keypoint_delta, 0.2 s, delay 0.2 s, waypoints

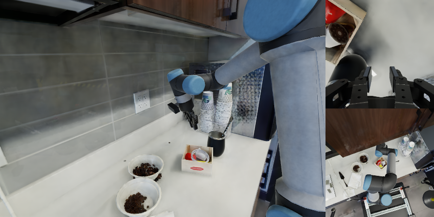R 149 352 758, 34 94 9, -30 2 95, 28. Camera 498, -1 32 95, 100 4 0

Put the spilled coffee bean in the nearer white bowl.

R469562560430517478414515482
